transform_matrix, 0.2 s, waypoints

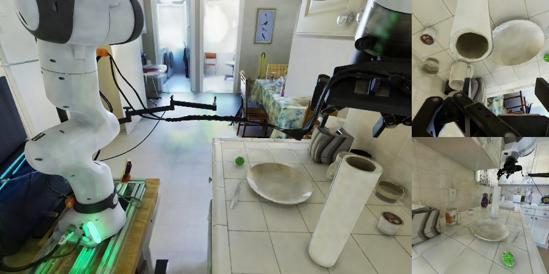R 601 -169 337, 22 44 -87, -89 45 0, 78. Camera 341 -504 490, 1 89 -46, 100 -1 1
matrix: -0.390 -0.895 0.217 0.601 -0.779 0.446 0.441 -0.169 -0.491 0.003 -0.871 0.337; gripper: 0.078

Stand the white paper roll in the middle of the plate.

matrix: -0.389 -0.895 0.216 0.618 -0.779 0.445 0.441 -0.192 -0.491 0.004 -0.871 0.327
